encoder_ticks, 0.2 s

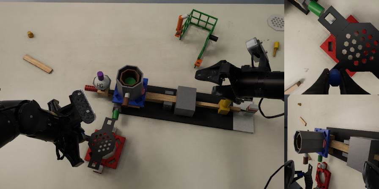R joints -5 86 -38 74 56 -45, 295 -149 165, 35 75 -57, -3 -60 -80, 90. L joints -22 74 -31 -22 38 57, 190 164 88, 15 -30 -94, -89 -46 0, 13. Camera -4 23 705, 44 -2 -90, -1 -100 1
1992,3027,1619,2892,2683,1538,90,1793,2887,1695,1793,2485,2698,13

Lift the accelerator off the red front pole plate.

1992,3027,1619,2892,2683,1538,90,1790,2880,1696,1794,2485,2690,0
